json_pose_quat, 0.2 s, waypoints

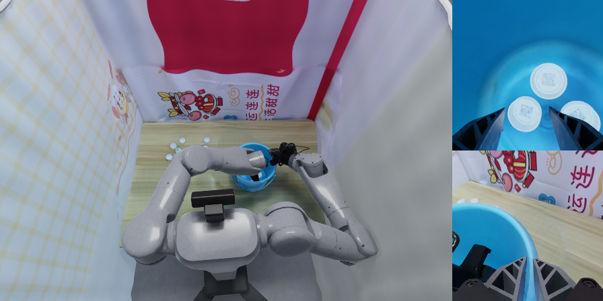R 429 -257 175, 67 51 -54, 53 -84 -12, 4. L 392 -173 22, 26 -7 -96, -95 -21 -24, 42. Camera -157 -27 1248, 49 -2 -87, -8 -100 -2
{"right": {"position": [0.429, -0.257, 0.175], "rotation": [0.185, -0.850, -0.217, -0.444], "gripper": 0.004}, "left": {"position": [0.392, -0.173, 0.022], "rotation": [0.055, -0.769, 0.624, -0.124], "gripper": 0.042}}

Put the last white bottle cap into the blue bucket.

{"right": {"rotation": [0.185, -0.849, -0.217, -0.444], "gripper": 0.000}, "left": {"position": [0.394, -0.173, 0.024], "rotation": [0.055, -0.769, 0.624, -0.125]}}
